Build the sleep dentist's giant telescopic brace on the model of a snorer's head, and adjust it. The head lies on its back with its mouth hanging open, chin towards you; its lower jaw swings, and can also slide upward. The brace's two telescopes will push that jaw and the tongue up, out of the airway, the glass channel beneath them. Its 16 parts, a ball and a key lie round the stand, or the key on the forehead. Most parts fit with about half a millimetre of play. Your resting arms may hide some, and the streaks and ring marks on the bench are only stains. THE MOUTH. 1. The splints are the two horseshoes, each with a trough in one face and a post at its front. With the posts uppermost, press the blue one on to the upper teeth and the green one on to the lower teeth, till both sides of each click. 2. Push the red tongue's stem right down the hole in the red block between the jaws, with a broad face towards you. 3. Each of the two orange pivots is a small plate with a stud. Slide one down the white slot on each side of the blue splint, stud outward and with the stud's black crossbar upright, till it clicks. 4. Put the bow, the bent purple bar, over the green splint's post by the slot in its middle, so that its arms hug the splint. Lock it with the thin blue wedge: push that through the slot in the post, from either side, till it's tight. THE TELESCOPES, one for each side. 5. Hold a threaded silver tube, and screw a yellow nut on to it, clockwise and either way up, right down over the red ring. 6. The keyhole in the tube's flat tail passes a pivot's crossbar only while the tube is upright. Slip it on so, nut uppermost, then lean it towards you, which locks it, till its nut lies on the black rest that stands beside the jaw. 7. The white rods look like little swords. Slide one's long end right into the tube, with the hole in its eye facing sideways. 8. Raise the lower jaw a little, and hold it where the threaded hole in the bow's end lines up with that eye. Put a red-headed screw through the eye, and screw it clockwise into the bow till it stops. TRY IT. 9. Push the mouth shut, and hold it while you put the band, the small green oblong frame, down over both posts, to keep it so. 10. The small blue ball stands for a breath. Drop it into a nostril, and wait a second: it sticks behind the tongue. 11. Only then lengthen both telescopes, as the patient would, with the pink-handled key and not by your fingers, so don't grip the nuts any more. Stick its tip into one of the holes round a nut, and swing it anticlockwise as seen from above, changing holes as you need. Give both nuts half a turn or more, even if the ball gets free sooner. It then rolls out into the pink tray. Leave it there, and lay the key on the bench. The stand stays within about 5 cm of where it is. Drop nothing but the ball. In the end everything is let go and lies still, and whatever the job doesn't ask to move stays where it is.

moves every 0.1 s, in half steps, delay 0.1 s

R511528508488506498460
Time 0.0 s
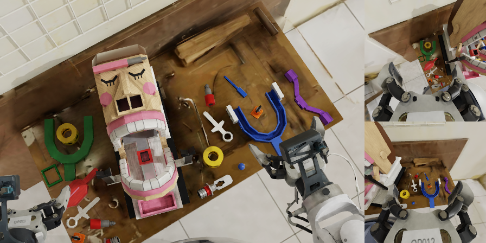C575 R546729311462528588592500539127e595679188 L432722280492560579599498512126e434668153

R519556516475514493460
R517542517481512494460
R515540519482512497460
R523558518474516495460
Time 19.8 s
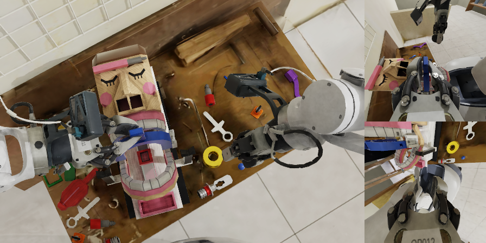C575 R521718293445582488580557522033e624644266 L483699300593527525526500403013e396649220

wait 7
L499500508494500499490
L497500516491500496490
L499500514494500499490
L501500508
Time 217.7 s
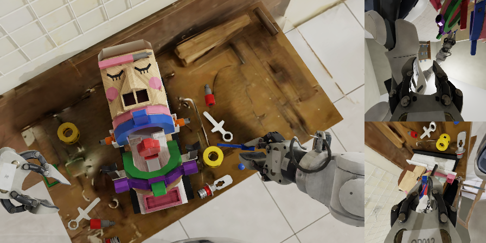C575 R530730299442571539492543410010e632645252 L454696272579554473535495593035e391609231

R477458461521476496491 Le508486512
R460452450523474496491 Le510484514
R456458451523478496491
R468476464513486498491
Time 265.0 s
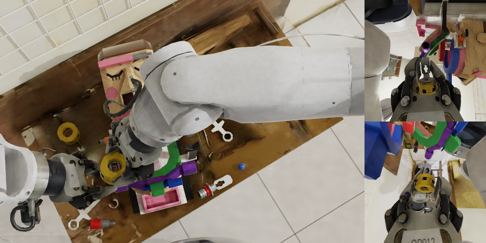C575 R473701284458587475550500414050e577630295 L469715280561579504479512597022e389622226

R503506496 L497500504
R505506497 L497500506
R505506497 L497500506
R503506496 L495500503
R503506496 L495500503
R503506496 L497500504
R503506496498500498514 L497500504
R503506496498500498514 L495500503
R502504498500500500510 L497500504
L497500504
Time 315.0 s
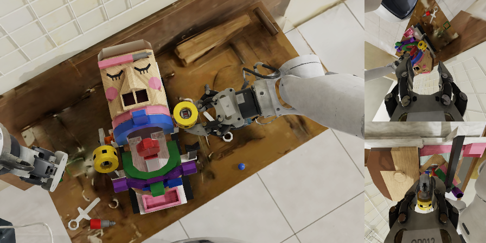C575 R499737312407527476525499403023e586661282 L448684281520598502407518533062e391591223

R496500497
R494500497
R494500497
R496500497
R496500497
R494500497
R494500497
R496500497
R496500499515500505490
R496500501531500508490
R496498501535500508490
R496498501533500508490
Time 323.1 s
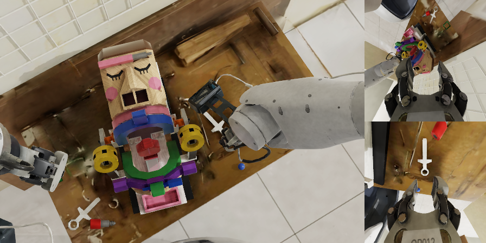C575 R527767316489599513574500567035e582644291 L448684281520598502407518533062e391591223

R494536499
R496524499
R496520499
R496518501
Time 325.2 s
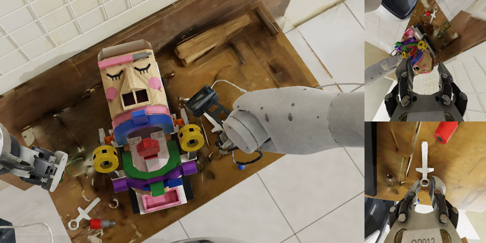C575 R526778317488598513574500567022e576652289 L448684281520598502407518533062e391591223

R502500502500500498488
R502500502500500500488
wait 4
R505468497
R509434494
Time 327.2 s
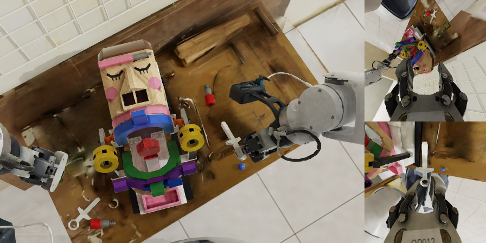C575 R529745299445582483576558530022e613639279 L448684281520598502407518533062e391591223

R494464468477514524490
R493464470477516524490
R494464468477516524490e530512467
R494464468477516524490e529512467
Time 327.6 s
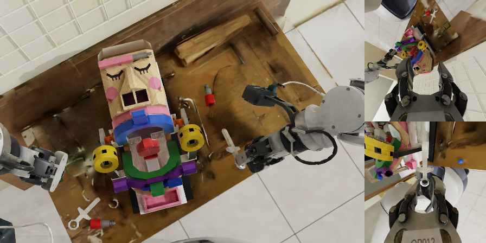C575 R528739293431569478568572514022e618639275 L448684281520598502407518533062e391591223

R489462470477516526490
R487464469477514526490
R485464471477514524490
R482466474477516524490
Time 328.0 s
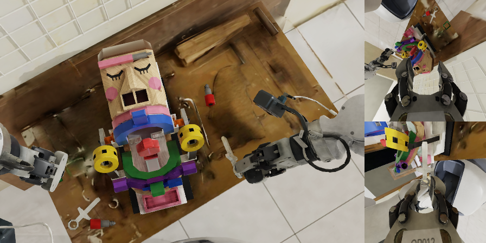C575 R525730287416549477552585491022e622642269 L448684281520598502407518533062e391591223

R478466478477516524490
R474466477477514524490
R469466480477514524490
R465466481477514526490
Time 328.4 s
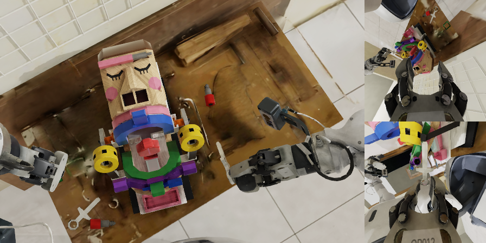C575 R521724284407532481536590474022e623644268 L448684281520598502407518533062e391591223

R463466481477514526490
R463468481477514524490
R470482488485508516490
R478494496493502507490
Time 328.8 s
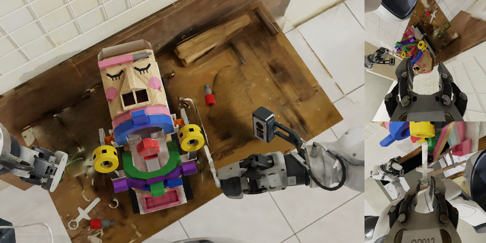C575 R514717282402513488517589457022e621648267 L448684281520598502407518533062e391591223

R485500505e492516499
R485500505497500504490e492516497
R485502503
R485502503495500503490
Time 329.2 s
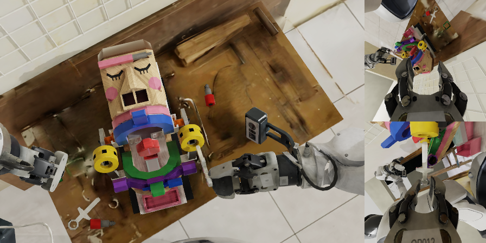C575 R510717283401509489513588455022e619651268 L448684281520598502407518533062e391591223

R489502502
R494502499
hold
hold
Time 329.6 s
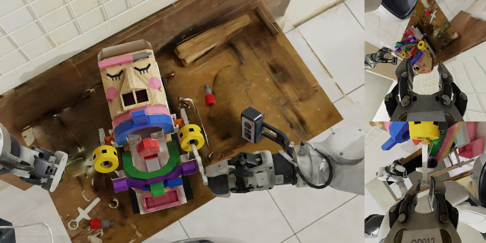C575 R509717283401508489512588454022e618652268 L448684281520598502407518533062e391591223

hold
R497504504
R496506509502502500490
R498508512
R498506512
R498504510
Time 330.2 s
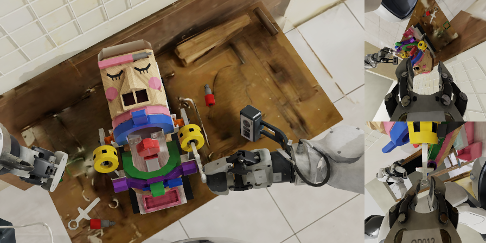C575 R509718285401508490512588454022e617653269 L448684281520598502407518533062e391591223

R496504509
R496504511
R498504510
R499502506
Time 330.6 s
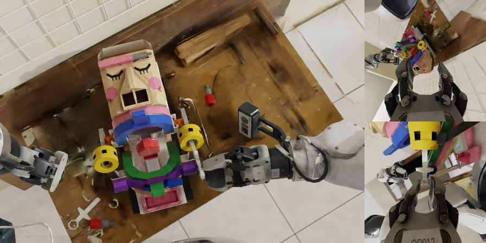C575 R508719286401508489512588454022e616654269 L448684281520598502407518533062e391591223

R500502502
hold
hold
R496504509
R495510517
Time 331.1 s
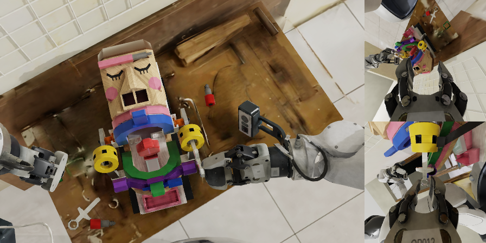C575 R508719287401508490512588454022e615654270 L448684281520598502407518533062e391591223

R495508513
R496508511
R495508513
R497508514
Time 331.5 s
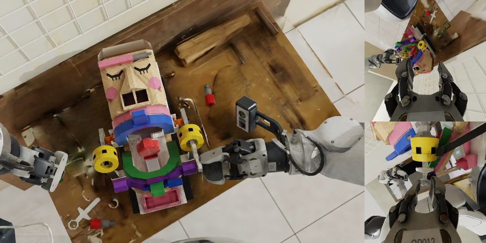C575 R507721290401508490511588454022e613655271 L448684281520598502407518533062e391591223

R498508512
R499506508
R496506509
R496506511
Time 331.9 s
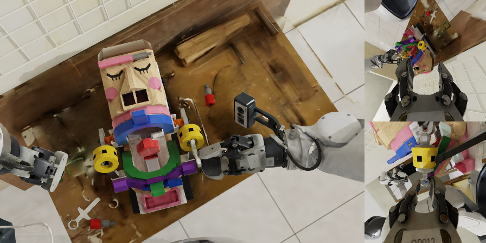C575 R506722292401508490511588454022e611656272 L448684281520598502407518533062e391591223

R497504508
hold
hold
hold
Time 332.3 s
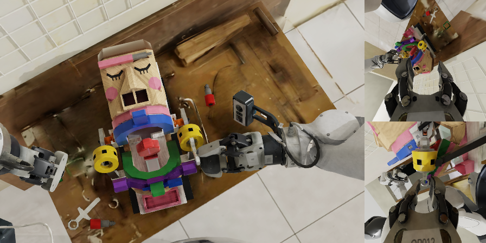C575 R506723293401508490512588454022e610657272 L448684281520598502407518533062e391591223

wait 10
R502502502500500502514 L500500500500498498474
R502502502500500502513 L500500500500498498474
R502500500502500500509 L500500500500500500483
R501498496
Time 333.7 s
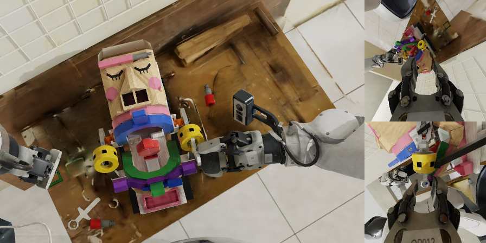C575 R506723294401508490511588454033e610657272 L447684282520598503407519532038e391591223

R501496496
R501496496
R501496496
R524492500 L497530493500504500500
R548488505 L494560487502510500500
R557490510 L492572478502510502500
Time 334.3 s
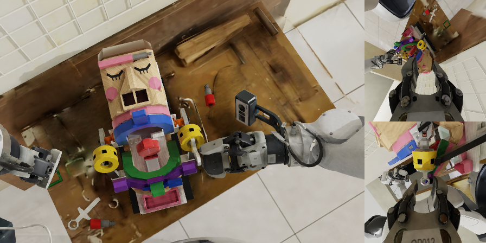C575 R511722294401507489512588454033e612656271 L447689281520598504408518536036e391593224

R531494506 L494572479502510502500
R509496504 L494572479502512502500
R500496500 L494572479502510502500
R500496500 L491572480502510502500e512508525
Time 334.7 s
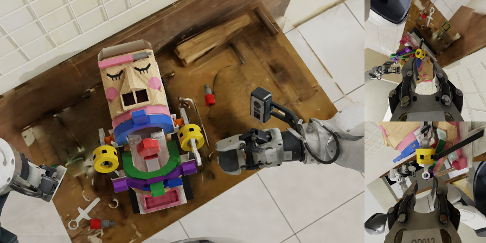C575 R515722295401508490512588454033e614655270 L445703278518598505411514543036e391597227

R500496498 L491574480502510502500e517504532
L488570479501510504500
L489570480502510502500
L490574478502512502500
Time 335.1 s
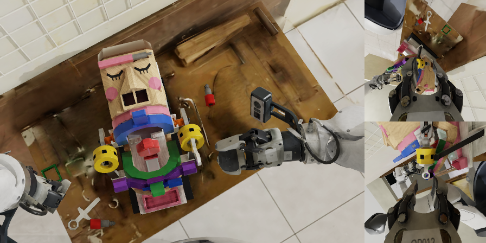C575 R515722295401508490512588454033e614655270 L444715276518598506414512550036e393599231

L490572478502510502500e527510542
L492572478502510502500e534508549
L485572481501512504500
L485570481501510504500
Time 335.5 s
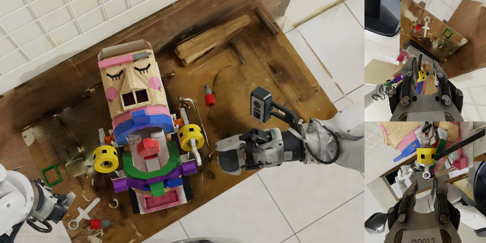C575 R515722295401507490511588454033e614655270 L443731273517598508419509558036e398604239

L489572480501510504500e532530538
L489574480504510503500e539530544
L486570479501510504500
L484572477501510504500
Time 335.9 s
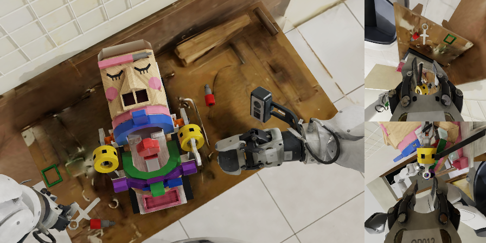C575 R515721295401507490511588455033e614655270 L442743270516598509423507563036e403610245

L491570482504512503500
L489566480502510502500e543542532
L490542488501506504500e539522530
L490534490501506504500
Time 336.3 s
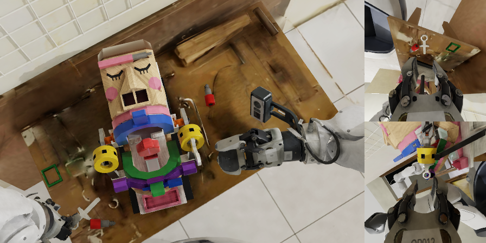C575 R515721295401507490511588455033e614655270 L440755267515598510427504568036e409618250

L493534493502506502500
L494534489e533524518
L496528491502504500500e540516524
L493522493502506502500
